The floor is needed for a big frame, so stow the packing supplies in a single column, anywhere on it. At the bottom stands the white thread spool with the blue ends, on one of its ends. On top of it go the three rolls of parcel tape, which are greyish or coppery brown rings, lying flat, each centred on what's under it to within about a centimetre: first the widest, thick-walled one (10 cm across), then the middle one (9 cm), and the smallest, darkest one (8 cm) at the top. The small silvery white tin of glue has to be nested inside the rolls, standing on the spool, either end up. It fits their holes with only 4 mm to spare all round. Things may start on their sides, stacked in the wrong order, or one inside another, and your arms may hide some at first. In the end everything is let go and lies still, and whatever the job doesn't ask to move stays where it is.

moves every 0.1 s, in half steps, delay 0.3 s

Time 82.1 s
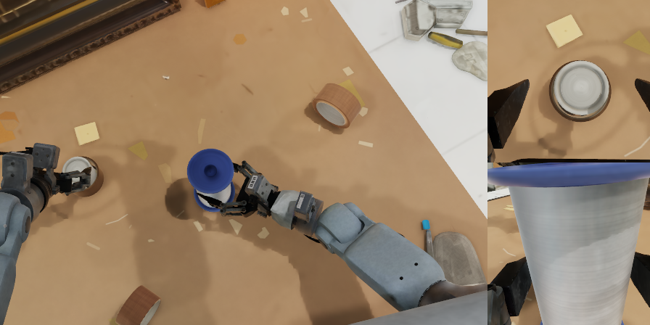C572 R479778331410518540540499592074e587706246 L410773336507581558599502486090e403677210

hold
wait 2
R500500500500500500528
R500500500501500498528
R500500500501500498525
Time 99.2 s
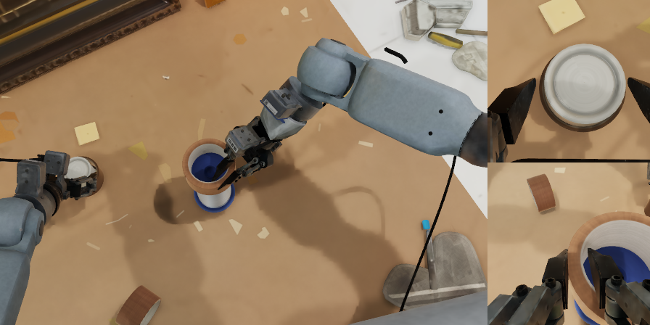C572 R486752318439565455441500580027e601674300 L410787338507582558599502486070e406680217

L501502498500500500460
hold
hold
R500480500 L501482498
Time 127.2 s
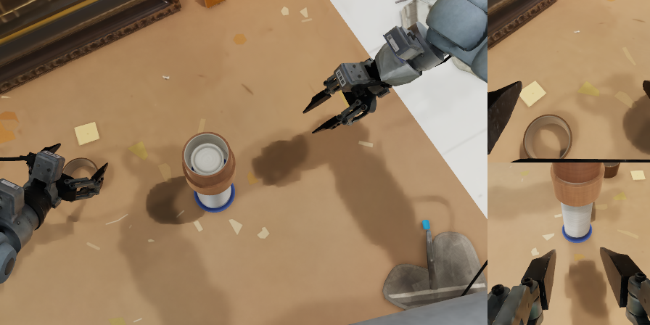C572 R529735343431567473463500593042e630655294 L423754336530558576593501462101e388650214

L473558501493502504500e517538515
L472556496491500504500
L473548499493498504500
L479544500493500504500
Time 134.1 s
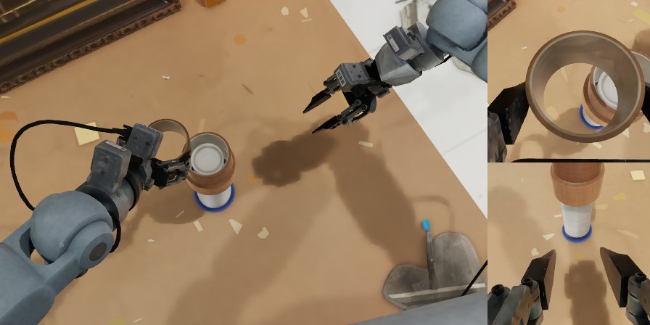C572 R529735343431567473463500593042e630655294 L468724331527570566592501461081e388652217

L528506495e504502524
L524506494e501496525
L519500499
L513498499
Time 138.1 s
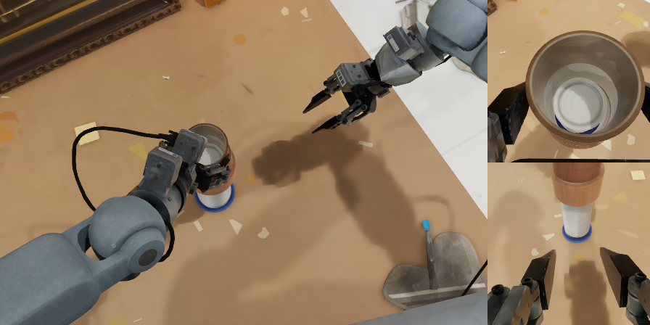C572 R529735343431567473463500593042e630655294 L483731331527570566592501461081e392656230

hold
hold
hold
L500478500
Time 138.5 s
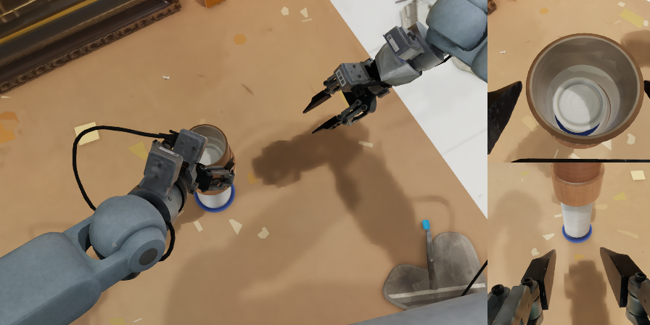C572 R529735343431567473463500593042e630655294 L483731331527570566592501461101e392656230

L500458500
L503440505
L501440502
L498434493
L494430484e480456488
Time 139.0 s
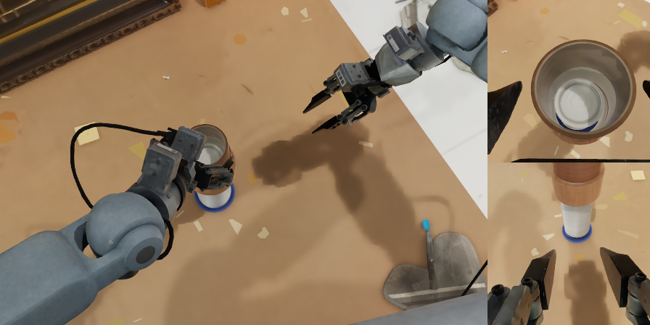C572 R529735343431567473463500593042e630655294 L483727331527571565592501461101e391654230

L488422468e476444473
L482418453
L490450468
L502478494
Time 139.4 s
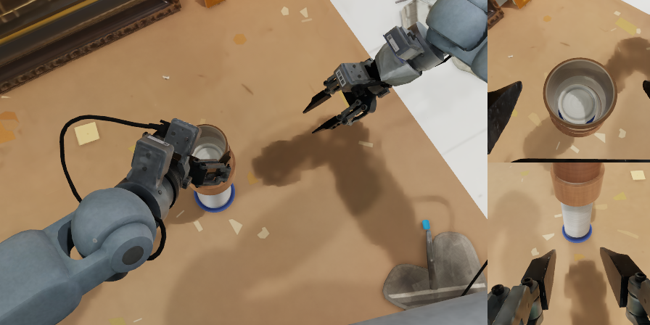C572 R529735343431567473463500593042e630655294 L482714328526571565592501461101e388648228

L502496501
hold
hold
hold
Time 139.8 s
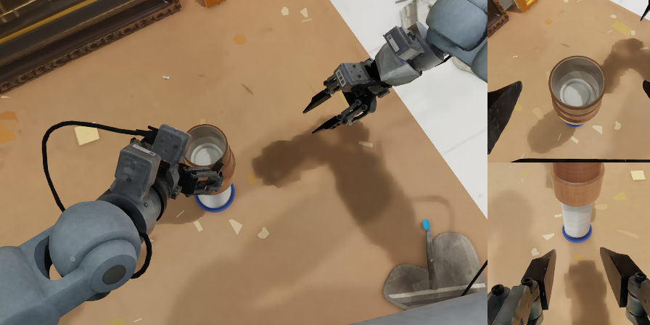C572 R529735343431567473463500593042e630655294 L480706323527571566592501461101e386642222

hold
hold
hold
hold
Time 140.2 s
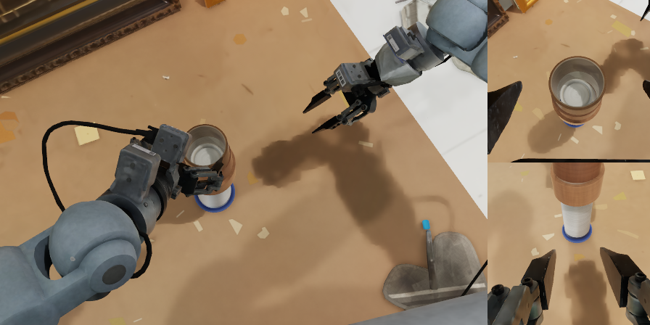C572 R529735343431567473463500593042e630655294 L480706323527571566592501461101e386642222

hold
hold
hold
hold
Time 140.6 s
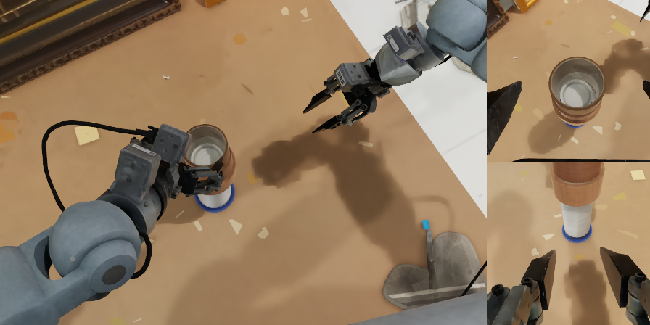C572 R529735343431567473463500593042e630655294 L480706323527570566592502461101e386642222

hold
hold
hold
hold
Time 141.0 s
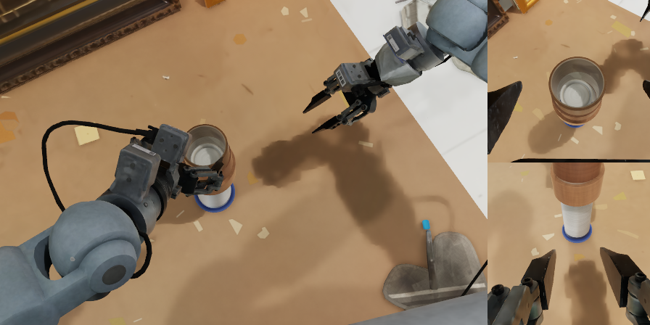C572 R529735343431567473463500593042e630655294 L480706323527570566592502461101e386642222

done
